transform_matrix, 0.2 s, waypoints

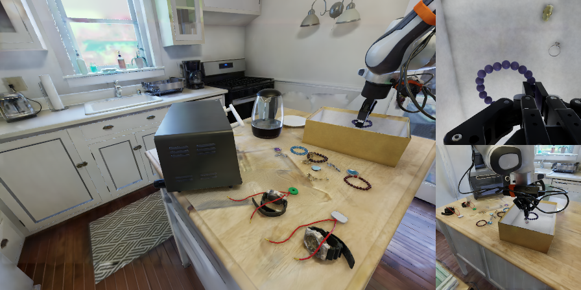R 465 -376 102, 10 -10 -99, -7 99 -11, 9. Camera 302 467 382, 71 -53 -47, -63 -78 -6
matrix: -0.992 -0.068 0.103 0.465 -0.078 0.992 -0.101 -0.376 -0.096 -0.108 -0.990 0.102; gripper: 0.009

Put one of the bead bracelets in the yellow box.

matrix: -0.990 -0.075 0.121 0.470 -0.086 0.992 -0.091 -0.379 -0.113 -0.101 -0.988 0.082; gripper: 0.000
